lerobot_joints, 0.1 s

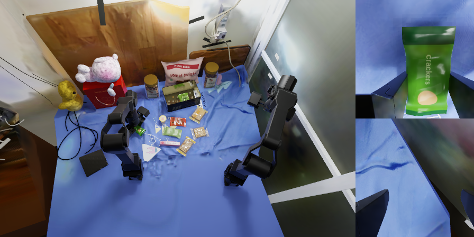R joints -25 79 74 -58 0 0, 293 -371 206, 41 -20 -89, -44 -90 0, 69. L joints 8 90 49 -51 -1 -53, 234 263 32, -3 1 -100, 87 -49 -3, 36. Camera -192 17 963, 47 3 -88, 6 -100 0
{"right_j1.pos": -25.3, "right_j2.pos": 78.5, "right_j3.pos": 74.0, "right_j4.pos": -58.5, "right_j5.pos": 0.4, "right_j6.pos": 0.4, "right_grip.pos": 80, "left_j1.pos": 7.9, "left_j2.pos": 89.8, "left_j3.pos": 49.0, "left_j4.pos": -50.8, "left_j5.pos": -0.6, "left_j6.pos": -53.0, "left_grip.pos": 41}

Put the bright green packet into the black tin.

{"right_j1.pos": -25.3, "right_j2.pos": 78.5, "right_j3.pos": 74.0, "right_j4.pos": -58.5, "right_j5.pos": 0.4, "right_j6.pos": 0.4, "right_grip.pos": 80, "left_j1.pos": 0.6, "left_j2.pos": 90.5, "left_j3.pos": 58.1, "left_j4.pos": -57.1, "left_j5.pos": -1.6, "left_j6.pos": -55.1, "left_grip.pos": 39}
